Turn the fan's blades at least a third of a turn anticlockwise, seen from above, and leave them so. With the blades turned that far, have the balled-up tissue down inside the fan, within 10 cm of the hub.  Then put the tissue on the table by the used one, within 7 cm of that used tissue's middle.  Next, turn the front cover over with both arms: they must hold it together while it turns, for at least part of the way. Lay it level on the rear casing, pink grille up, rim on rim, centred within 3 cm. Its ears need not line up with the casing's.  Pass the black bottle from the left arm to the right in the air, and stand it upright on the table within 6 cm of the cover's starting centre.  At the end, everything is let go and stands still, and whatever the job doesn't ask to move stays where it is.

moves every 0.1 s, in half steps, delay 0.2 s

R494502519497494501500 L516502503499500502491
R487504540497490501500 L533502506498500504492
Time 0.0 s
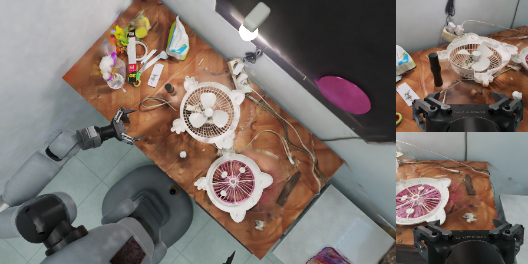C587 R551760143548560564580499440103e435718057 L447758277574558534540502408102e330710185

R475504581496478500500 L567500508498500505474e503532587
R463508608494470504500e606508457 L589502511497498507478e488504655
R458504624492466503500e648502447 L602502508495500507464
R456508625492464503500 L598508506496502509475
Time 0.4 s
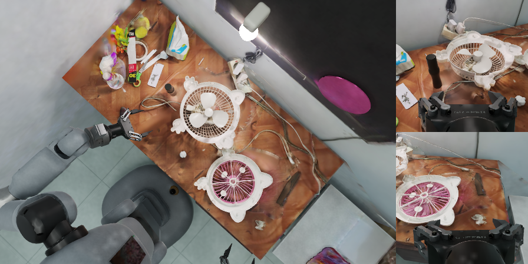C587 R548762153541563566586499449103e444719054 L456759280571561534542501409083e331713198

R451508625492464503500 L595514507495502511464e545458719
R450520613488464501500e764420481 L595516507495500511476e574474693
R444524606488466501500e734440529 L593518506497500512471
R444524602488470501500 L595520503497500512482
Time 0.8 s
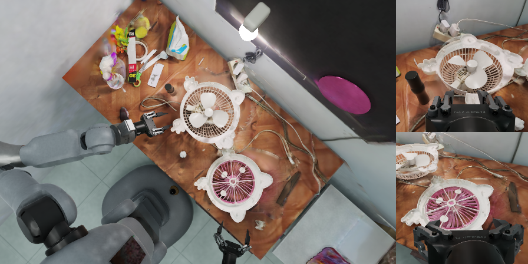C587 R539763178523567571595500469103e483713045 L476760281568567532543500410042e336708240

R439524598489472500493 L595522498496500509483e616508608
R435524598492472499493 L594526496498500510491e617508591
R425530596492474499486e636492622 L591532492497500512490
R418534597492476499489e623498637 L593532487495500511493
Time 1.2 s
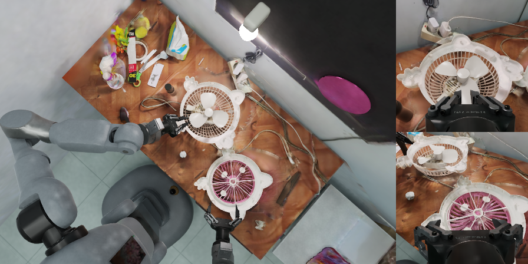C587 R527768198508572569599501488100e521706057 L496764281562572530544500410016e358710265

R409538593490476498484e602508646 L584530487496500509494e609512541
R407538586493478497489 L574526491497500507500
R406538579495480498484 L550520496498500505495
R403540575494482499489e538520641 L530516496e543490517
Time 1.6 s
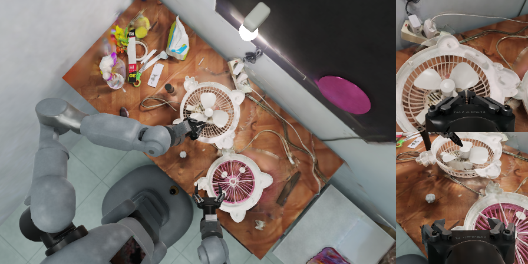C587 R513773214498575566600501501085e541707078 L512769278558577528543500410005e379714275

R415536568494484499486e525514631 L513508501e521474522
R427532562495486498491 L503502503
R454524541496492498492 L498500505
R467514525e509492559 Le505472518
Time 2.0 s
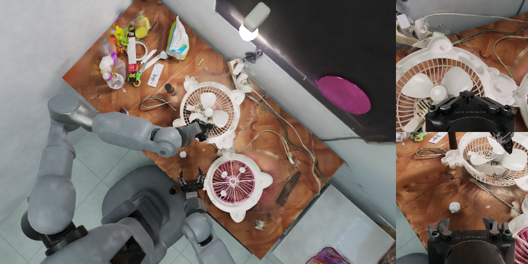C587 R492782230490578562599501515066e548712107 L519772276556578527543500410000e389712279

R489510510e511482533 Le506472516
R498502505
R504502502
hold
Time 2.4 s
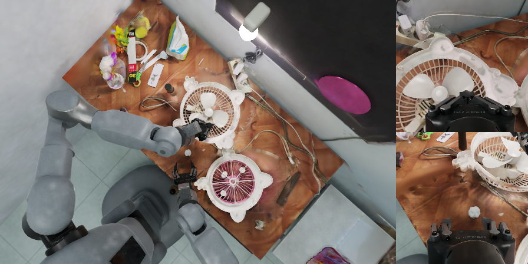C587 R486784235489579561598501517061e549713117 L519772277556578527543500410000e389709281

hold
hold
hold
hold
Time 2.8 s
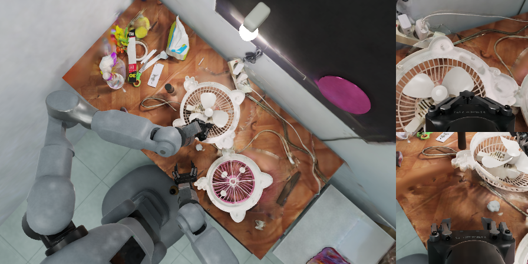C587 R486784235489579561598501517061e549713117 L519772277556579527543500410000e389709281

hold
hold
R514500508500506500500 L500514500
R528502517500514500500 L500528500
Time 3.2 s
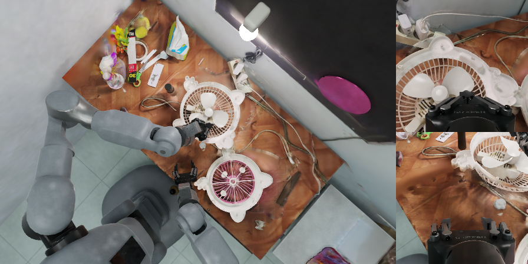C587 R486784235489579561598501517061e549713118 L519772277556579527543500410000e389709281

R553504534500528500500e500500524 L496558500
R568506543500540500500e497504536 L497578497e510498502
R573510548499538497500 L513566506e527496508
R564516548500536500500 L535538520
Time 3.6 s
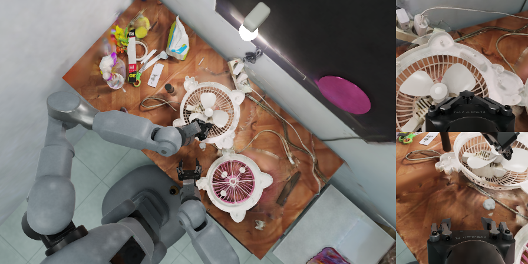C587 R494785239498579561600501502061e548714120 L519780277556578527543500410000e389710280

R545530546500524500500 L553512534
R527542543500512500500e497496547 L551508542
R515544535500504500495e503484547 L541500562e539480515
R513542530498500499495 L531500568e531470518
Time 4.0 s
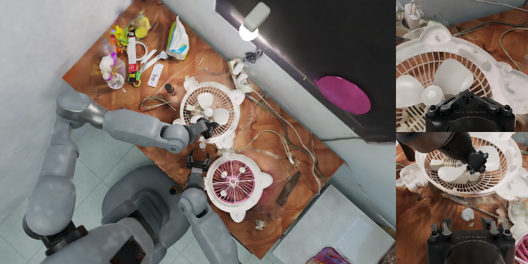C587 R505789249511579560598500481061e546717127 L526787281556579526543500410000e396710281

R509528519498500499460 L510500577
R506516511500502500460 L494504578
R498508504500500500460e506484516 L474504574
R497506501500500500472e511478516 L464502567e476464514
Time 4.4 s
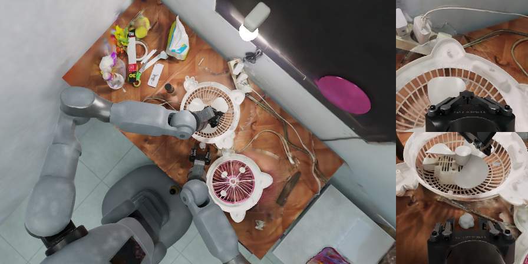C587 R507796254512579560598500480047e546716134 L532786291556578526543499410000e400706283

R498502499500498500480 L450502554e466458513
R498504499500500500480 L442500542
R501504498498500499480 L439500523
R501504498e505488509 L444496508
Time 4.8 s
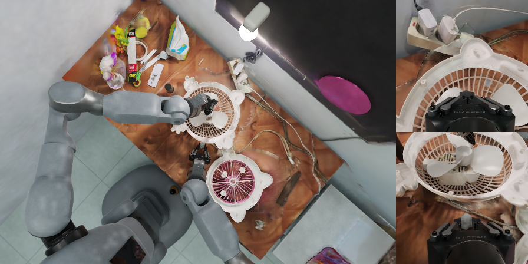C587 R507796255512579561598500480021e547713136 L523787306556578527544500410000e394699286

R497490488e512480499 L467450496
R495474476 L486404492
R492438468 L483384484
R490408467 L458402472
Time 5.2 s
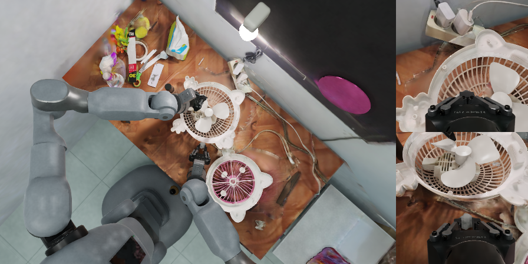C587 R507796255513579560598499480021e547711137 L513784308554580527544500410000e385694286

R493394486 L423430457
R494402499 L410438447e408432475
R498430504 L409452449
R498452504e515460506 L422456450
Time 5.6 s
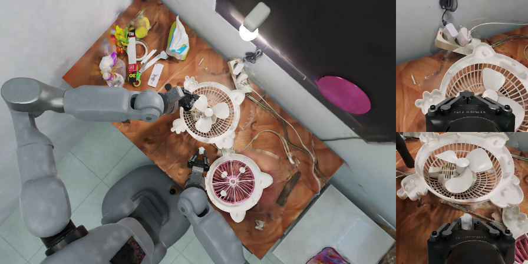C587 R506779249513580559598499480021e552705133 L501763304555579528545500410000e371683284

R500480500e514460508 L447470461
R502492501 L468482473
R495500496 L487494485
R496500498 L496498494
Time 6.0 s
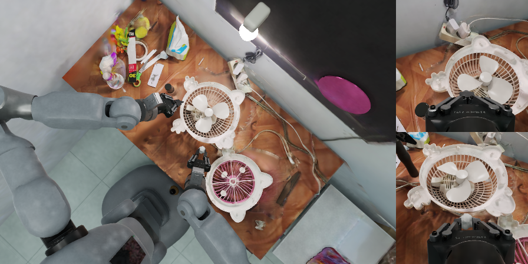C587 R507771249513579560598499480021e554698134 L488756298555579528544500410000e357672278

L500500496
L500500496
hold
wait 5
R510496517
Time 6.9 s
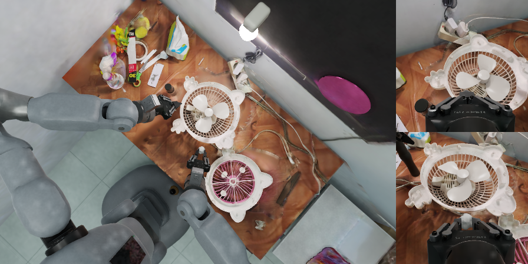C587 R506771249513579560598499480020e554698135 L486755296556579527543500410000e356671277

R520492535
R538488572500488500490
R552488595500476500490e506440546
R571488601499468497490e507422553
R570496594497460497490
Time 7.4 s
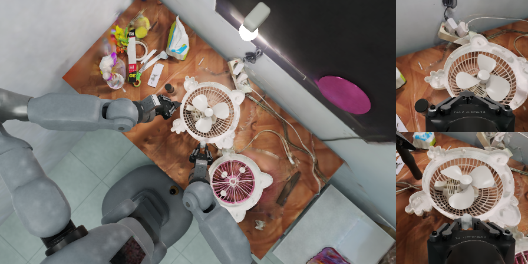C587 R509771258506580560599501488020e554694139 L486755296556579527543500410000e356671277

R565510581497462497490
R560520572497466497490
R543544547496478498490e479470563
R533558530497492497490e478490549
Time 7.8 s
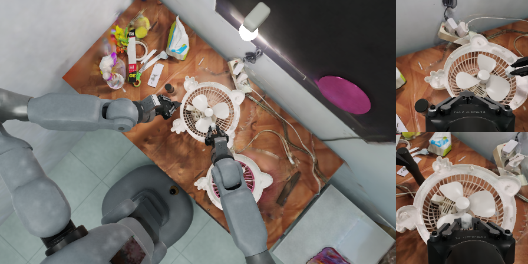C587 R517770274490580559599501514020e554683148 L486755296556579527543500410000e356671277

R516568509
R503566503
R499550497
R499534497
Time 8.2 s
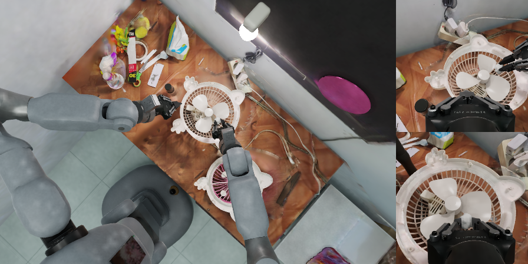C587 R523779281485581557597500525020e550681158 L486755296556579527543500410000e356671277

R499514502
R497508501
hold
hold
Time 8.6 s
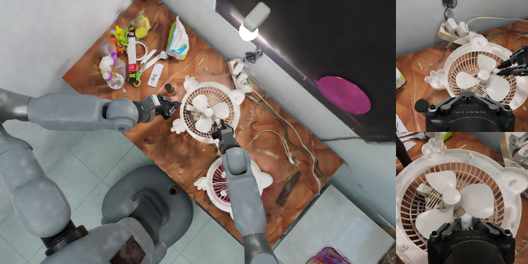C587 R523786281485581557597500525020e549684159 L486755296556579527543500410000e356671277

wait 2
R498480499
R498458499
R502414496
R510382493
R516400459504508500490
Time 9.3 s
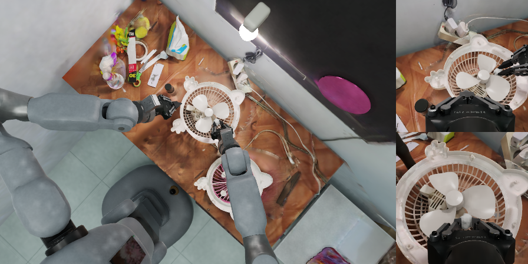C587 R522782280485582555597501525020e550682158 L486755296556579527543500410000e356671277

R518434425504516500490
R519474384502520501490e538468390
R516484374504520502490e531470380
R521496363503520499490
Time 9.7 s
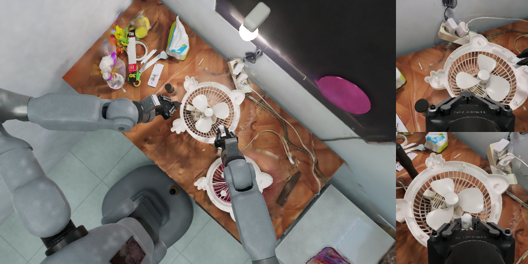C587 R526767269490581558599500516020e556674144 L486755296556579527543500410000e356671277

R520498365502522501490
R523498368502520501490 L505502485493498501514
R530502369502520501490 L508504471484496502506
R538506370502520501490 L519504443472492499506
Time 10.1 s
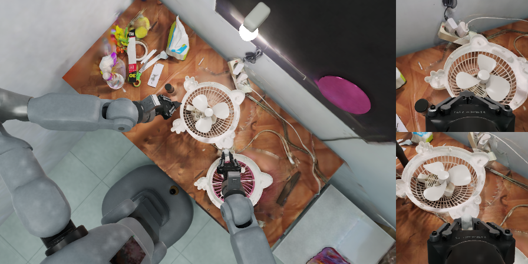C587 R532767243500580560600500501020e560671119 L486755295555579526544499410001e356671277

R541508374502518501490 L522506425463488499500
R547510374502518501490 L525506413457488498507
R551510376501518503490 L526504411458488497507
R556514378499518502490 L525506419460486497510
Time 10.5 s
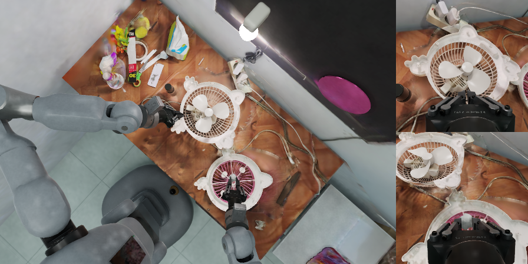C587 R540769218508579561599500487020e556671093 L489757282554584511550479416006e359673279

R561516383500516500490 L525508415459488499507
R563516383501516498490 L524512417459488499509
R568518381500518500490e419506396 L523516418459488499507
R565518382502516501490e416506408 L523522418461488500510
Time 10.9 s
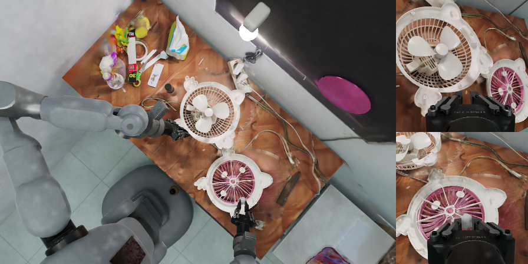C587 R549772196513579560598501478020e547670072 L493757265555583493556457429015e363676281

R573520379500518500490 L526528417461488500507
R571524383500518500490 L529538421462490501507
R569526388501516498490 L530548428465490500500
R553556410498512499490 L533564436471490500505e535566500
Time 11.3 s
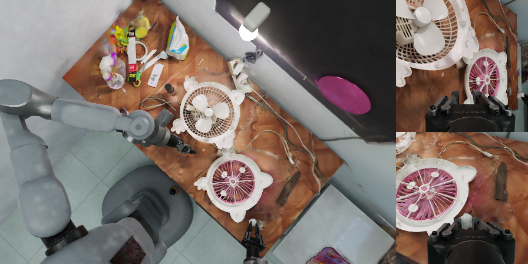C587 R563777170519579558594501467020e530670053 L499762245557577471561437452027e368682283

R537582436498510499490 L532580442478492501500e539578495
R516584470 L536578453482494501505
R506574485 L531576465487494501500
R503542497 L522556479491496500500
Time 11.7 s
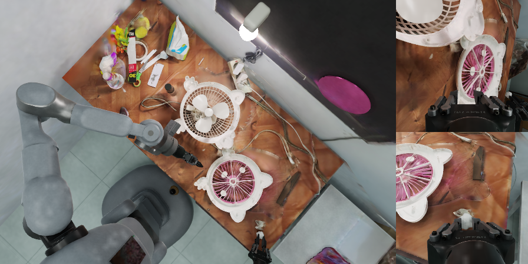C587 R572789155524579557592500461020e527670050 L506775231559570460563429469032e376694283

R502524495 L510540487493498501500
R503506497500500500532 L510516498
R504502495498500499532 L502508501e497514492
R504502495498502499527 Le494512493
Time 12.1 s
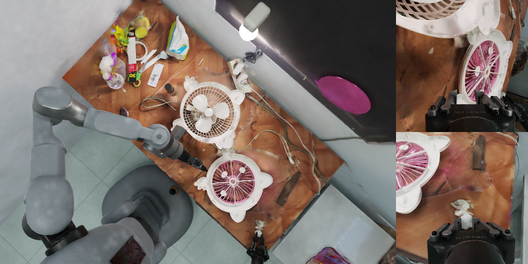C587 R572796155524579557592501461022e532671054 L510784227560567457564427475034e381702282

R504500500500502500509
hold
hold
hold
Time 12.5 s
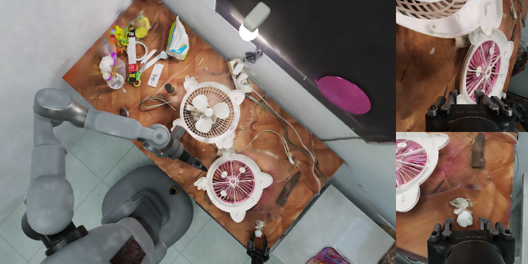C587 R572797154524579556592500460050e532671054 L510785227560567457564427475034e381703281

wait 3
R502476501 L506508496
R502456501 L512514492
R502424505509502504500 L523528482
R501406507515502511500 L531538479
R507412503524506519500 L530540476500498500493
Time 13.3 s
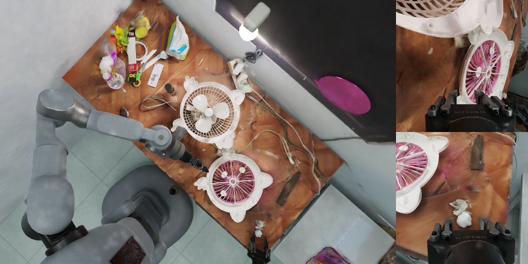C587 R572792154523579556592502460050e528671051 L512787225560567457563427475034e383706281

R508424506533508525500 L529536484502498501493
R513446495530510526500 L518526488499498502466
R513456495526510525500 L511514496500498500470e507520490
R511470496518506514500 L504508502500500500482e499512493
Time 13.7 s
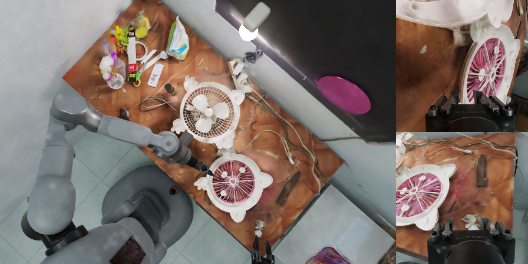C587 R570777155513572568589522460050e520669045 L518793221560567457564427475030e389712279

R509482495510504507500 L501504498500500500494
R505492498505502504500 L500504500501500503494
R503498497 L500504500499500502494
R499492502505502504500 L500500489
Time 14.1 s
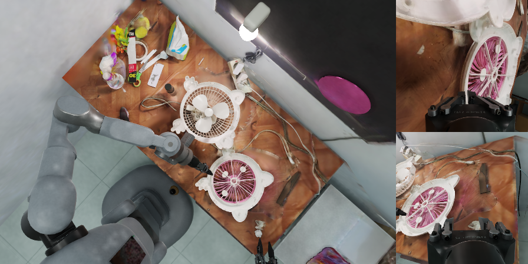C587 R572770155508563577583539460050e518669044 L519795220560567457563427475006e390714278

R493484506508502508500 L501498478
R489470506516504514500 L502490451
R484460506522506520500 L503484429
R484458506522506520500 L504470423
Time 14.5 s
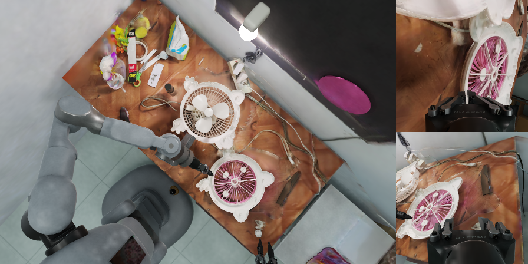C587 R571768156506559580580545461050e518669043 L520795218560568458564428475006e391715277

R482458507522506520500e498488499 L506456433
R482456507523506523500e500488500 L507424459e500506496
R480460506523506523500 L505396478e494494504
R482460507521506522500 L509382500501498494495
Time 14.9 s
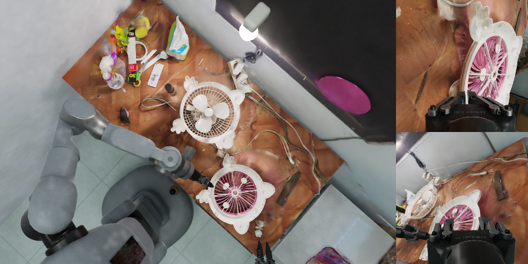C587 R567758158501545589570563467050e516668043 L520790206559569458565429475006e393717276

R480462506521504522500 L505386509501498494495
R479460508523504523500 L504400535499496487495
R478464510521506522500 L507414562501494478495e445472506
R475466517521506522500 L504432589502490477495e428468499
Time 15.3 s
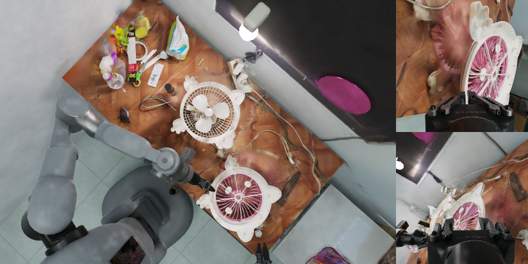C587 R563748160498529596557579477050e516667043 L521769207561567458563427476006e391714278

R472464525524504524500 L505438596501490474495
R471470535524504524500 L505450598502490475495
R472478544523504523500 L505458588502490477495
R469488554520502520500 L502472560500492485495
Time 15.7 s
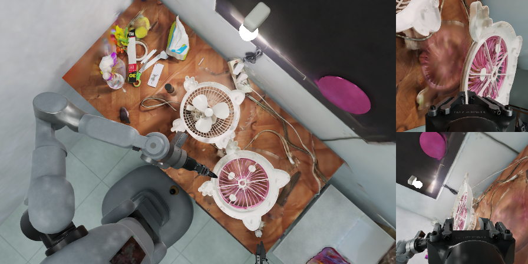C587 R560740164500512599543590489050e518668044 L522755224574555463551417479006e378706279

R471498560516502518500 L503480538501494492495
R475502546511500514500 L502488516e490504493
R480502530508498508500 L501492507e494508493
R493502512 L503494499
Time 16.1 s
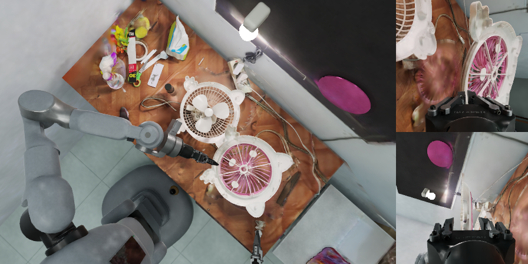C587 R556737174502498600530595501050e526670049 L523751235581549467545413480006e372701279

R496502505 L503492499
L503494499
L503494499
L503494499
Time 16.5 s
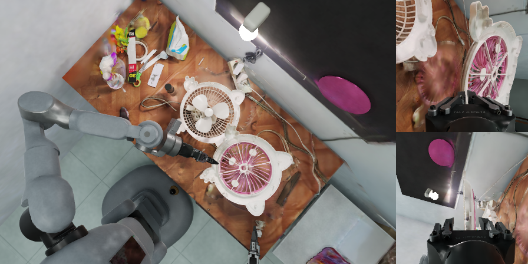C587 R554737177502496600528596503050e529671052 L523750236581549467544413480006e371702278

L503494499
L503494499
L503494499
L501496498
L501496498
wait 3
R505500518500498500500
R512500538500496500500
R516496564500494500500
R517492580500494500500
R508490576501494498492
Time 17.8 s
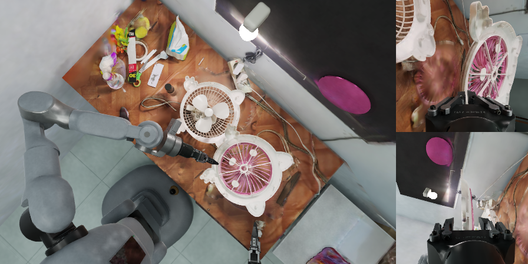C587 R555738182500497600527596503050e532672054 L523750235581548467544412480006e371702278

R501492562501496498492
R501494538501500498460
R501492522501500498460
R500494509501500498467
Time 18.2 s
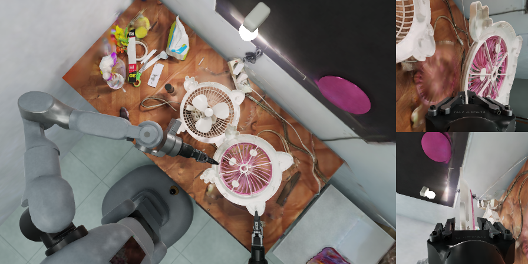C587 R557738194498497600527596503045e539675061 L523750235581548467544412480006e371702278

R501494507500500500486
R500496504500500500490
R500496504500500500490
R493490506503498493490 L494494499501502494494
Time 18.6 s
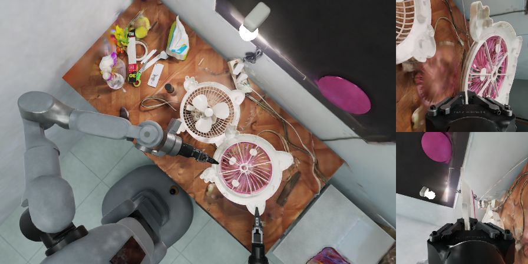C587 R557738197498497600528596503011e540675063 L523750236581548468544413480006e371702278

R486482507506498487490 L488492501504500486494
R473470508511498476490 L481486504511498476494e460484487
R461460509515498467490 L473480508514498469494e452476485
R457456509516496463490e494510493 L470476509515498465494
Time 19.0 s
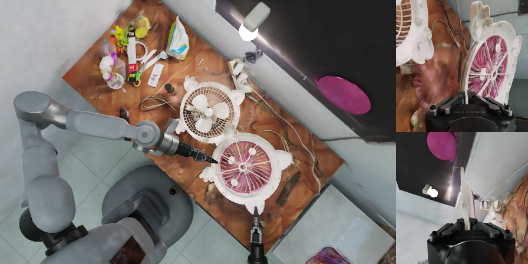C587 R555735198497494600535594507011e540676063 L521749237585543469537410478006e368700278

R458454510516496463490e494512493 L472476509515498465494
R457454509518496464490 L474474510515498465494
R457456509515496465490 L474474510515498465494
R458454512515496465490 L475474513514498463494
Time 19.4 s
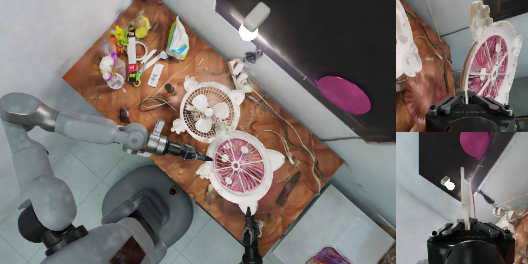C587 R546726199492484598558580518011e539677062 L516743240594523475514407467006e360695275

R459452513516496463490 L477472516516498463494
R459452513516498463490 L479470517516496463494
R459452513516498463490 L481468518515496465494
R461450513516496463490 L481464518516498463494
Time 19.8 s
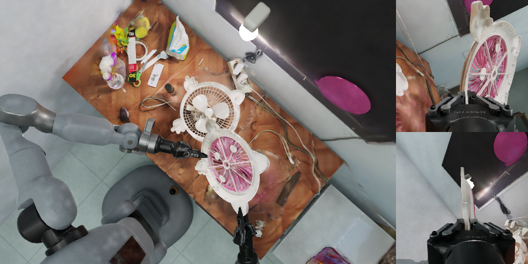C587 R538716201484475595576559528011e540677063 L512736243598500478490411456006e358694274

R462448516516496463490e495508496 L483460519516498463494e498540479
R461448513516498463490e492510492 L483458519516496463494e499544478
R460448511516498463490 L482458516516496463494
R462446512516498463490 L484454517516498463494
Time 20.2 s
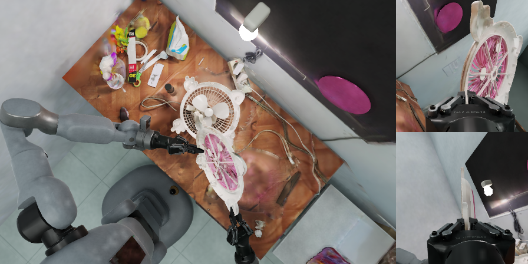C587 R529707204474470592587533536011e540677063 L508728248595476479469422446006e357700271

R461446513516496463490 L485450520517498462494
R467450511515496467490 L486452518517498466494
R471454511513498471490e497510497 L487458514515498472494
R479468508509498480490e493514495 L491470509511498481494
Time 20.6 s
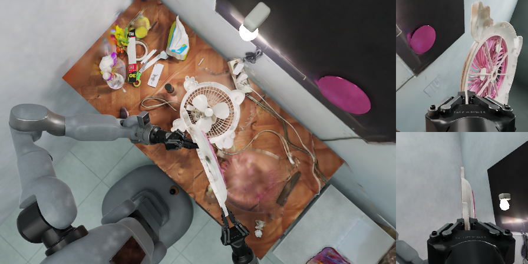C587 R521697206464468587592505540011e540677062 L505717252586455477451439437006e359708268

R488480503507500490490 L495486502507500488494e505526485
R495490502 L496496498504500495494e499520487
R499496502
R501496503 L500504496
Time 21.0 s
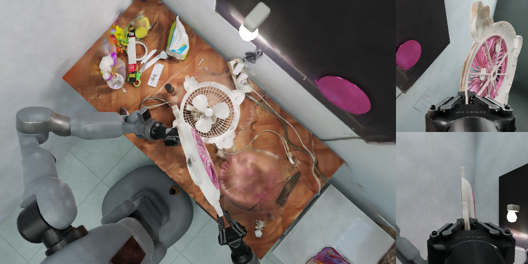C587 R517692207459467585591491541011e539679062 L503711254580446475445450433006e361713266

R502496501 L502504496
R502496501 L502504496
R502496501 L502504496
R502496501 L502504496
R502496501 L502504496
L500504496
L499504497
L499502497
L499502497
L500502496
L499504497500500500530
L499504497500500500530
L498504499500500500525
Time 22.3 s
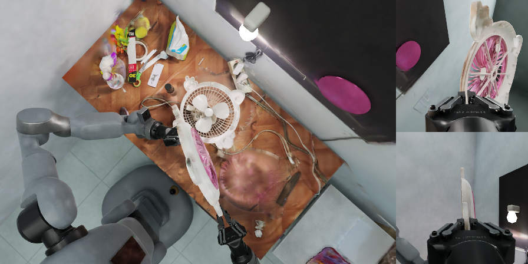C587 R517691207459467585591491541011e539679062 L503711254580445475445451433008e361714265

L499506506499498502508
L484520512
L466530518
Re493512495 L450548535508498512500
